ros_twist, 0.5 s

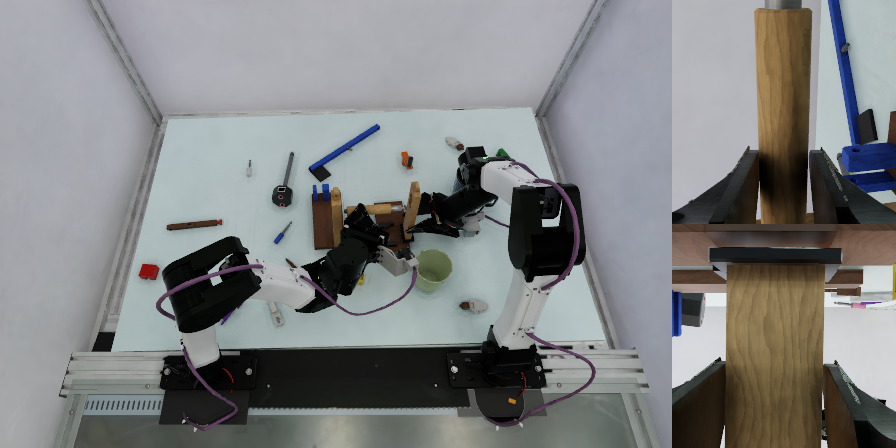R 327 -150 75, -6 65 -76, -100 -7 2, 40. L 311 -32 147, 88 -45 -16, -18 0 -98, 22. Camera -185 7 961, 50 2 -87, 0 -100 -3

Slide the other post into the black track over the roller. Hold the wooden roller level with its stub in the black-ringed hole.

right_twist: {linear: {x: 0.000, y: 0.011, z: -0.011}, angular: {x: 0.00, y: 0.00, z: 0.00}}
right_gripper: {position: 0.000}
left_twist: {linear: {x: -0.004, y: -0.002, z: 0.001}, angular: {x: 0.00, y: 0.00, z: 0.00}}
left_gripper: {position: 0.000}
